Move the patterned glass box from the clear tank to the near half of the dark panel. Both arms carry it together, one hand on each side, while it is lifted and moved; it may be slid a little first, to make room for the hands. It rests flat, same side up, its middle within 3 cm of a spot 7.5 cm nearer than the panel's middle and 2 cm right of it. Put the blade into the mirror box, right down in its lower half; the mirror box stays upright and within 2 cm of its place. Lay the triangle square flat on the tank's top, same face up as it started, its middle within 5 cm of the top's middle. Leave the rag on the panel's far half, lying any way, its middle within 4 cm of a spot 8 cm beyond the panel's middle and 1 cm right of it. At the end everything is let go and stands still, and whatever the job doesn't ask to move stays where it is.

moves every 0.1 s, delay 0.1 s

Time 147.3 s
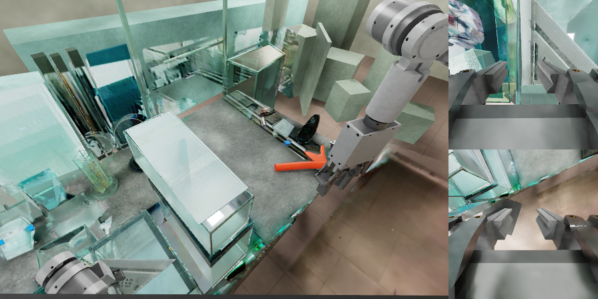C547 R569617319500600500594500534041e641538335 L414695280484599507575507566050e397634211 E500547

R500503500 L489480517487499492500
R500505499 L493480521491499494500
R500509499 L497491510495500497500
R500508500 L501497505e491502511
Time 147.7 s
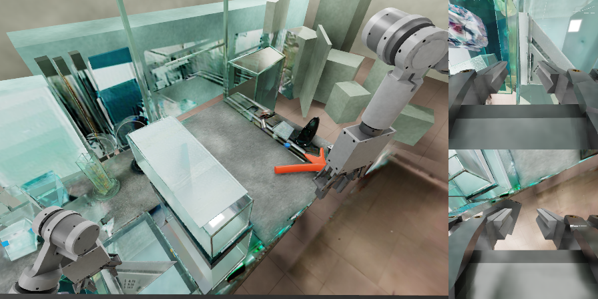C546 R566617324500600499594500534041e638536341 L407689291494599492574510566050e399637234 E500547

R501505500 Le489500503
R500503500
hold
hold
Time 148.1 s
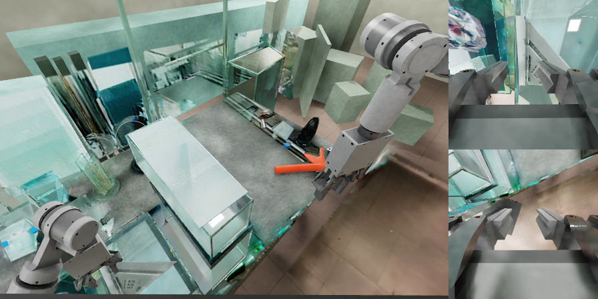C546 R566619324500600500594500534041e638537341 L407689292494599491574510566050e398638237 E500547

hold
hold
hold
hold
